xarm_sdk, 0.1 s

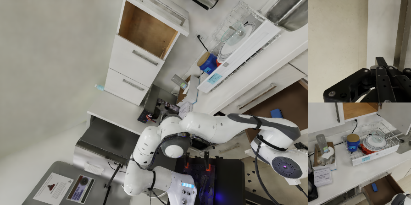R 299 -439 -287, 43 12 -89, 86 24 45, 0. Camera -12 -768 574, 50 85 -16, 30 -35 -89
arm.set_servo_cartesian([299.4, -439.5, -286.9, 153.4, 0.2, 105.6])
arm.set_gripper_position(0)

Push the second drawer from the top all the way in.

arm.set_servo_cartesian([308.0, -435.7, -286.0, 153.1, 0.1, 105.6])
